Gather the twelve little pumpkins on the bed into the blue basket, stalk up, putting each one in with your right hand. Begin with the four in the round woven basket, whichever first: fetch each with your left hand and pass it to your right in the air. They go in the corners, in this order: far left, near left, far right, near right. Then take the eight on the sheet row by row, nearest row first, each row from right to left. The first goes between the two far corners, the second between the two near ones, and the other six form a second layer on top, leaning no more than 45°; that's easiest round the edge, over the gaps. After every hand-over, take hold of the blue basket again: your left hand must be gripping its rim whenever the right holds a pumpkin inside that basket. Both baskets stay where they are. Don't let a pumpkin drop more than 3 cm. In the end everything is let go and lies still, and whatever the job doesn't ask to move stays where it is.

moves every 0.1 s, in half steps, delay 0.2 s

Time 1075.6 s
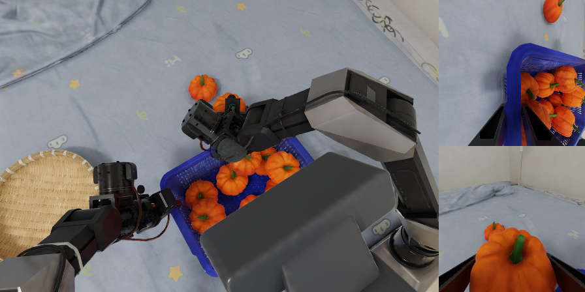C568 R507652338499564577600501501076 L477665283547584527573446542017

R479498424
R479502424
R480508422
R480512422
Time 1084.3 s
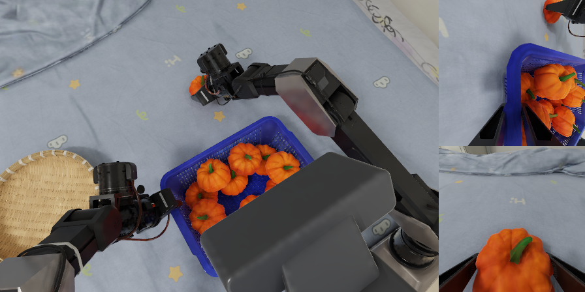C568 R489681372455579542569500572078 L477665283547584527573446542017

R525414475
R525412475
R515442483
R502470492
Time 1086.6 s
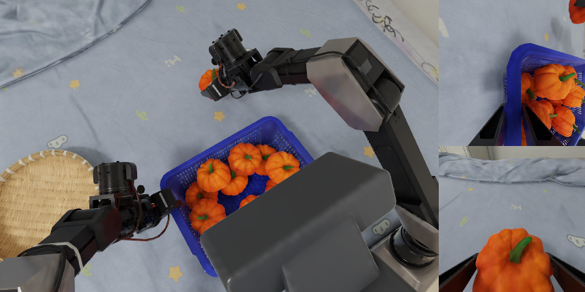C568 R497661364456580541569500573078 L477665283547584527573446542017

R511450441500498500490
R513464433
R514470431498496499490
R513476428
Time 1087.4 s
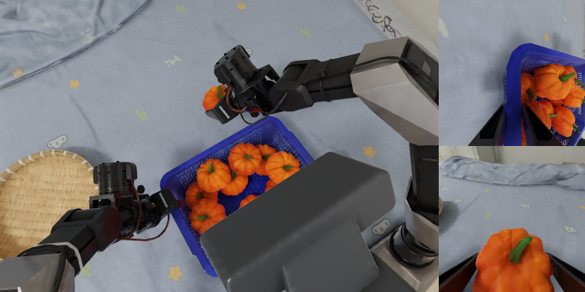C568 R501649340457581539567499575078 L477665283547584527573446542017

R513492428
R513494428498496499490
R513494428
R513494428497496501490
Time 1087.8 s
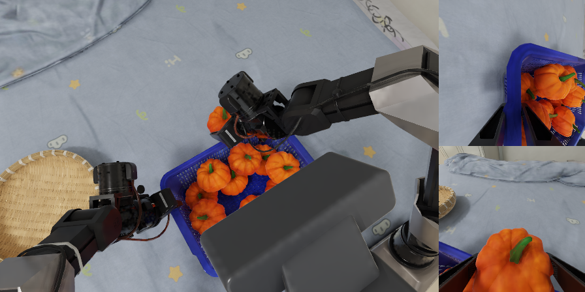C568 R504648326457582537565499576078 L477665283547584527573446542017

R512494427
R513494428498496499490
R512496427
R512498427498494499490
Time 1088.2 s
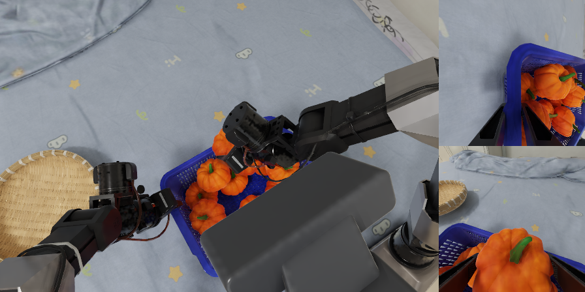C568 R507648313457583536564500577078 L477665283547584527573446542017

R513500426498494499490
R513502428
R514506427498496499490
R513510428497494498490
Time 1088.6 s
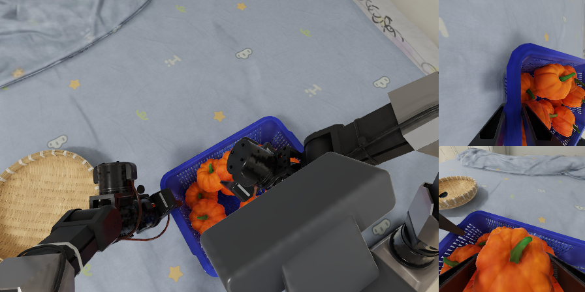C568 R509648299457584534563500578078 L477665283547584527573446542017

R513514428497494498490
R514526431
R513534433499494497490
R507526458
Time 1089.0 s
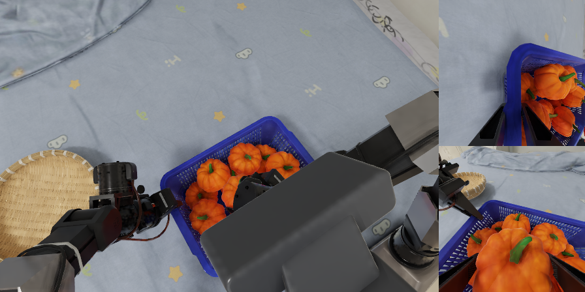C568 R512650285457584532562501579078 L477665283547584527573446542017

R506530471
R503536476498500499490
R507540474
R505528484
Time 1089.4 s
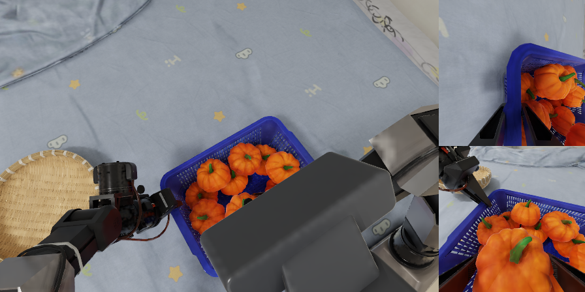C568 R514655277457585531560501580078 L477665283547584527573446542017

R502524492
R499522497
R501524498
R503522499
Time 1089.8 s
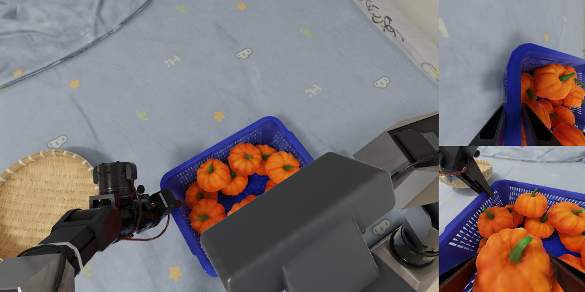C568 R514660274457585530560501580078 L477665283547584527573446542017

R502520501
R501520503
R499520502
R500518500
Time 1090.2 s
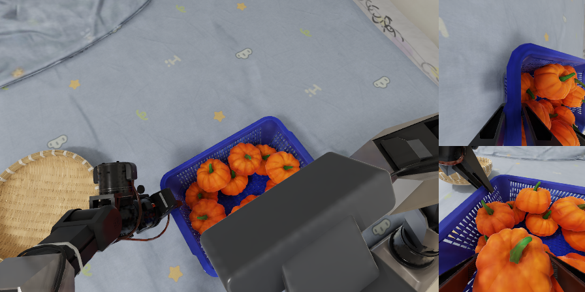C568 R514664273457585531560501580078 L477665283547584527573446542017

R502512501499500497514
R502506501499500497511
R499502502500500500508
hold
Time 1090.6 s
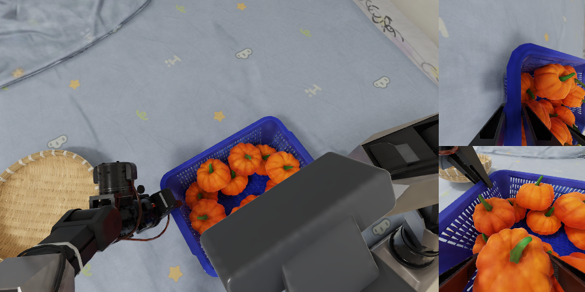C568 R514666273458585530559501580087 L477665283547584527573446542017

hold
hold
hold
hold
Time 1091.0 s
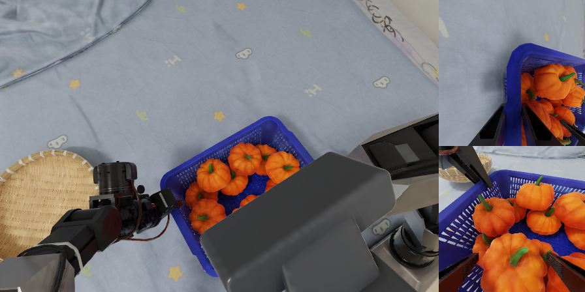C568 R514666273458585530559501580088 L477665283547584527573446542017

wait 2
R502482501 L500500500500500500535
R502462501 L500500500500500500535
R505440503 L500500500500500500528
R510430506 L500500500502500501508
R524432510 L491484495
R534438514 L483468490
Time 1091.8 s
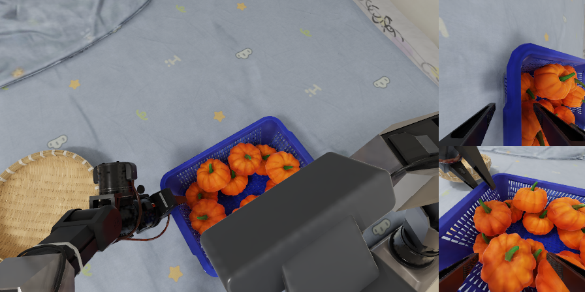C568 R517661274460586530559499581088 L477665283547584527573446542050

R542442516 L471454482
R546446517 L463448480
R548448518500500504505 L459444479
R549448516500500504505 L460446478
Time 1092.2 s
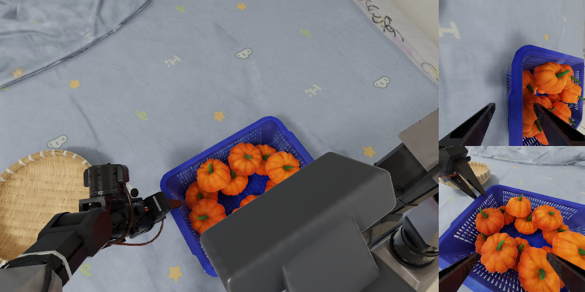C568 R524651277459586530559500581088 L474661279547584525573446543050

R551450517498502503505 L459448475
R549450516 L459448475
R548450518 L459448475
R548450518 L459450475
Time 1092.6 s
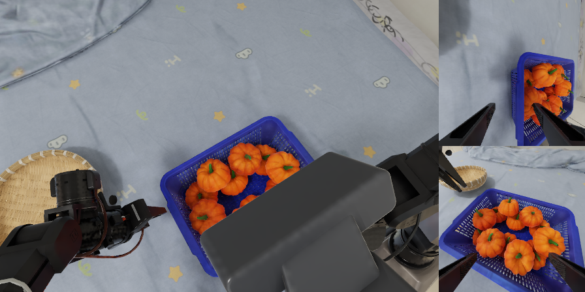C568 R534643280460586530559499581093 L467652274548584525573446543050

R526466511 L473468486
R507482504 L488484497
R497492501 L497494501
R497494501
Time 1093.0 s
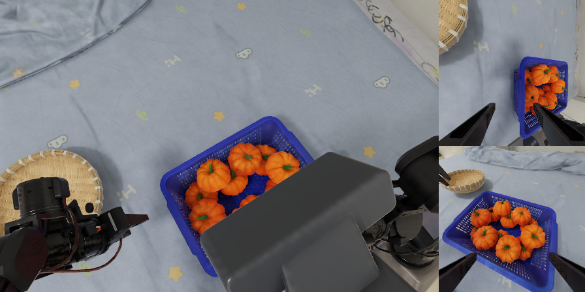C568 R542636283459586530559500581093 L461644270547584527572446543050

R498496499
R498496499
R498496499
R498496499
R498496499
R497496501
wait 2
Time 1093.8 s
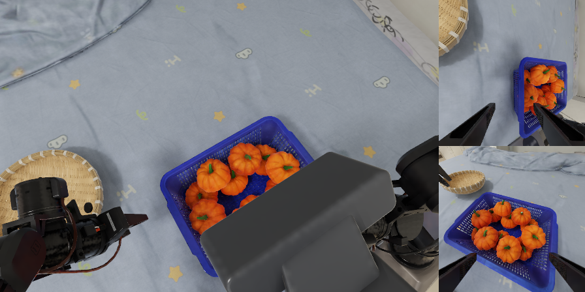C568 R541636283459586530559500581093 L461644270547584527573446542050

hold
hold
hold
hold
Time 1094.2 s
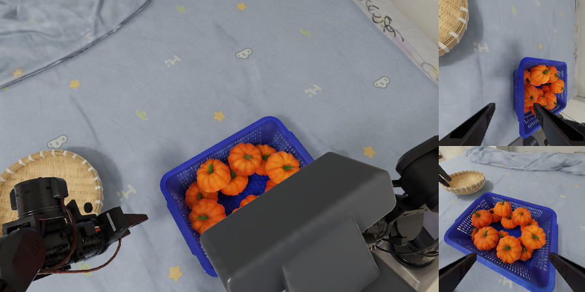C568 R541636283459586530559501581093 L461644270547584527573446542050

hold
hold
hold
hold
